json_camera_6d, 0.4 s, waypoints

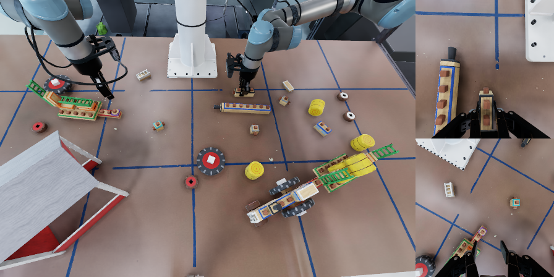R -375 -176 648, -4 43 90, 53 77 -34, 57. L 168 -235 864, -5 43 90, -5 -90 43, 32. Camera 700, 5 -42 -90
{"right": {"position": [-0.375, -0.176, 0.648], "rotation": [0.844, -0.469, 0.261, 0.535, 0.773, -0.342], "gripper": 0.057}, "left": {"position": [0.168, -0.235, 0.864], "rotation": [-0.998, 0.019, -0.066, -0.045, -0.904, 0.425], "gripper": 0.032}}

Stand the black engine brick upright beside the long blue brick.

{"right": {"position": [-0.375, -0.176, 0.648], "rotation": [0.844, -0.469, 0.261, 0.535, 0.773, -0.341], "gripper": 0.057}, "left": {"position": [0.167, -0.234, 0.867], "rotation": [-0.997, 0.024, -0.069, -0.051, -0.904, 0.425], "gripper": 0.056}}
